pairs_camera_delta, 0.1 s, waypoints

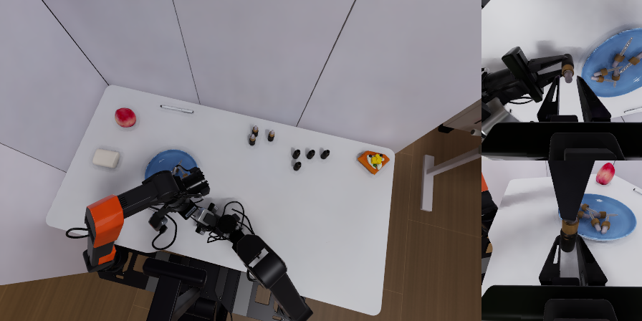R -176 166 954, -87 -37 33, 47 -84 27, 22. L -180 146 903, 0 30 95, -73 -65 21, 26. Camera 1021, 0 -31 -95

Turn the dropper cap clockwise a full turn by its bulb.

R: position x=+21 y=-19 z=+12 rotation rx=-0.3 ry=+0.5 rz=+0.3 grip=-22 | L: position x=-7 y=-11 z=-6 rotation rx=+0.0 ry=-2.4 rz=-7.5 grip=+1
